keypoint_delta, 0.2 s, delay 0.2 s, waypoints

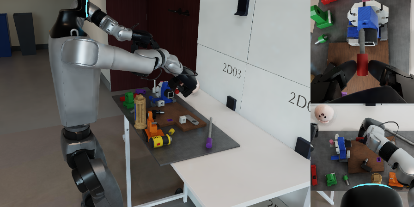R 86 415 1070, -41 83 38, 86 22 46, 15, tips -14 74 125, -14 99 123, -50 44 58. L -33 314 1206, 17 99 2, 98 -17 12, 35, tips 10 61 124, 12 104 130, 46 41 54. Camera 514, 0 40 92, 100 -1 0

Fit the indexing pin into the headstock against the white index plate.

R497499503512503506485495494i500500500m500500500 L499500500505500501495502500t500501500i500499500
